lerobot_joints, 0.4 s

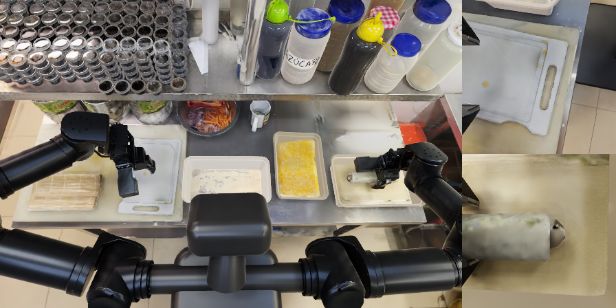R joints 41 -95 -11 -90 -4 0 59, 348 -564 33, 0 -1 -100, 100 1 0, 55. L joints 37 113 29 -122 -4 -34 -67, 330 278 174, 0 0 -100, -18 98 0, 66. Camera -16 3 1067, 41 -2 -91, -1 -100 2
{"right_j1.pos": 40.8, "right_j2.pos": -94.8, "right_j3.pos": -11.4, "right_j4.pos": -90.3, "right_j5.pos": -4.4, "right_j6.pos": 0.4, "right_j7.pos": 59.1, "right_grip.pos": 51, "left_j1.pos": 36.8, "left_j2.pos": 113.2, "left_j3.pos": 28.7, "left_j4.pos": -122.4, "left_j5.pos": -4.2, "left_j6.pos": -33.7, "left_j7.pos": -67.1, "left_grip.pos": 62}

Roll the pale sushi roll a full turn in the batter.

{"right_j1.pos": 36.8, "right_j2.pos": -78.1, "right_j3.pos": -21.2, "right_j4.pos": -95.4, "right_j5.pos": 10.5, "right_j6.pos": 0.7, "right_j7.pos": 73.4, "right_grip.pos": 52, "left_j1.pos": 36.8, "left_j2.pos": 113.2, "left_j3.pos": 28.7, "left_j4.pos": -122.4, "left_j5.pos": -4.2, "left_j6.pos": -33.7, "left_j7.pos": -67.1, "left_grip.pos": 63}
